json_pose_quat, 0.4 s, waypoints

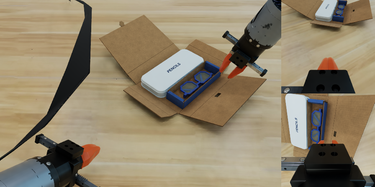R 414 -170 107, 21 25 -95, -53 -78 -32, 17. L 186 121 106, 73 -39 -56, -47 -88 0, 0. Camera -62 19 521, 69 4 -72, 4 -100 -1
{"right": {"position": [0.414, -0.170, 0.107], "rotation": [0.152, -0.941, 0.294, -0.064], "gripper": 0.017}, "left": {"position": [0.186, 0.121, 0.106], "rotation": [0.113, 0.857, -0.216, 0.454], "gripper": 0.000}}

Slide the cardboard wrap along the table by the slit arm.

{"right": {"position": [0.393, -0.208, 0.129], "rotation": [0.308, -0.920, 0.240, -0.014], "gripper": 0.019}}
